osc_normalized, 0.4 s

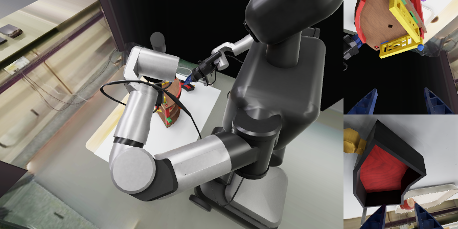R 386 -285 67, 57 30 -76, -23 95 20, 32. L 380 28 407, 30 -52 -80, 86 50 0, 54. Camera 104 436 910, 24 -45 -86, -88 -47 0

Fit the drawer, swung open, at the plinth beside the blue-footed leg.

[0.061, 0.038, -0.078, 0.007, -0.011, -0.001, 0.46, 0.000, 0.000, 0.000, 0.000, 0.000, 0.000, -0.07]
